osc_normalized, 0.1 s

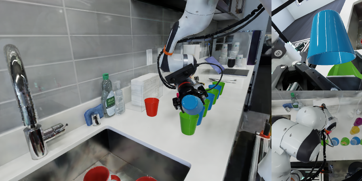R 291 -67 124, -56 82 -16, 76 43 -49, 78. Camera 103 470 375, 63 -71 -31, -75 -66 -4

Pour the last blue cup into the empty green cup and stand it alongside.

[0.000, 0.006, 0.000, -0.037, -0.011, -0.002, 0.15]
